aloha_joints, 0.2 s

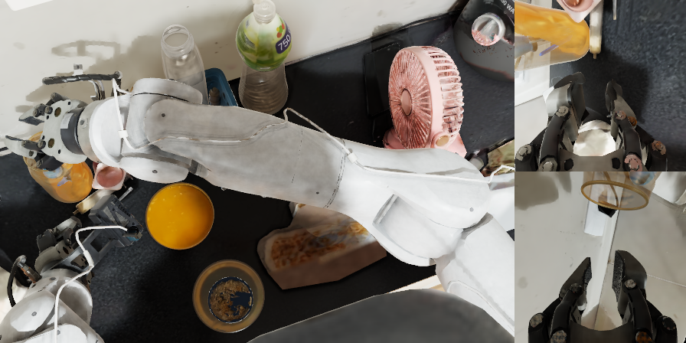R joints -8 -89 20 -67 145 3 -42, 561 208 216, 48 71 -51, -87 46 -19, 25. L joints -25 -37 44 -125 43 24 -49, 449 219 67, 68 -2 -73, -69 -33 -64, 22. Camera 178 15 896, 31 -11 -94, -34 -94 0
[-0.432, -0.654, 0.776, -2.176, 0.754, 0.423, -0.853, 0.18, -0.145, -1.553, 0.350, -1.172, 2.537, 0.053, -0.739, 0.21]

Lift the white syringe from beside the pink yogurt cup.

[-0.359, -0.737, 0.733, -2.082, 0.727, 0.440, -0.799, 0.19, -0.090, -1.553, 0.306, -1.184, 2.476, 0.130, -0.721, 0.21]
